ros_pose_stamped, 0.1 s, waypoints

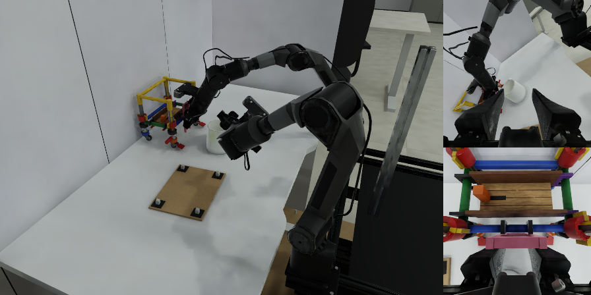R 505 -79 62, 49 0 -87, 1 -100 0, 37. L 256 56 169, 26 -90 -34, -80 0 -60, 55. Camera -31 842 643, 34 -77 -55, -91 -41 0
right_pose: {position: {x: 0.5046, y: -0.0789, z: 0.0622}, orientation: {x: -0.967, y: -0.007, z: -0.256, w: 0.000}}
right_gripper: {position: 0.0375}
left_pose: {position: {x: 0.2559, y: 0.0559, z: 0.1687}, orientation: {x: 0.447, y: -0.687, z: 0.547, w: 0.168}}
left_gripper: {position: 0.0546}

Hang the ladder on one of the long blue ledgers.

right_pose: {position: {x: 0.5059, y: -0.0781, z: 0.0494}, orientation: {x: -0.966, y: -0.002, z: -0.259, w: 0.002}}
right_gripper: {position: 0.0303}
left_pose: {position: {x: 0.2560, y: 0.0560, z: 0.1688}, orientation: {x: 0.449, y: -0.689, z: 0.545, w: 0.165}}
left_gripper: {position: 0.0560}
